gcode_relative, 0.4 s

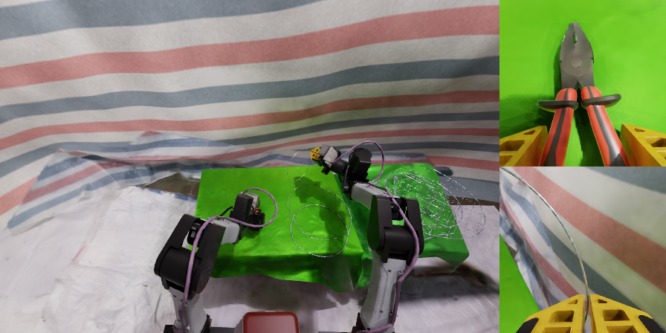R 588 -155 191, 67 75 -2, 61 -53 58, 3. L 408 77 3, 63 -30 -72, -26 -95 16, 52. Camera -54 67 790, 68 3 -73, 4 -100 -1

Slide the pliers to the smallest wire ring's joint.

T1 G91 G1 X0.0 Y0.0 Z0.0 A0.0 B0.0 C0.0 S0.0
T2 G91 G1 X-3.9 Y22.0 Z-1.0 A2.8 B-8.3 C-11.3 S11.0
